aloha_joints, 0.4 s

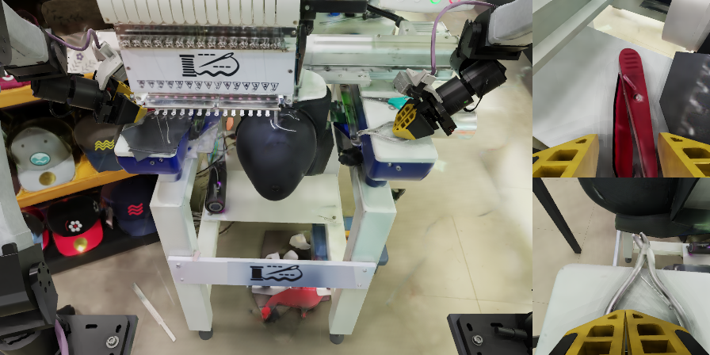R joints -5 135 95 -62 -48 -105, 406 -223 19, -7 74 -66, 100 9 0, 0. L joints 15 135 89 -26 54 66, 493 301 15, 38 -74 -55, -88 -47 3, 39. Camera -193 33 510, 69 0 -72, 0 -100 0
[0.261, 2.353, 1.560, -0.458, 0.949, 1.156, 0.41, -0.086, 2.349, 1.657, -1.073, -0.830, -1.832, 0.00]

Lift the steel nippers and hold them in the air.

[0.290, 2.304, 1.569, -0.545, 0.956, 1.200, 0.42, -0.093, 2.331, 1.694, -1.140, -0.807, -1.846, 0.00]
